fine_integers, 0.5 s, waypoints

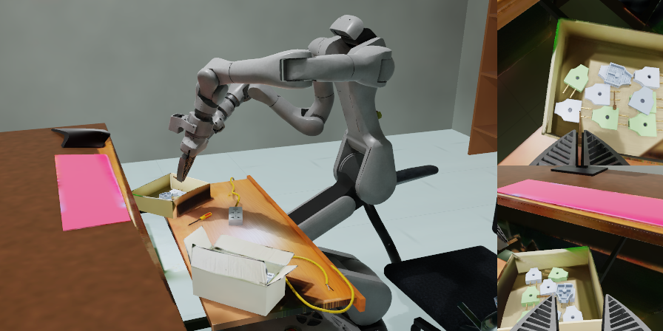R 493 -264 168, 76 41 -50, 47 -88 0, 45. L 576 -45 132, 25 -26 -93, -69 -72 1, 4. Camera 962 1689 818, -32 -88 -34, -94 34 0
49323,-26384,16779,-24490,-6181,-14171,4492,57611,-4497,13203,27374,-10953,5055,367

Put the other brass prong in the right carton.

49270,-26284,16831,-24666,-6168,-14081,4656,59712,-9292,5803,26303,-12121,6064,237
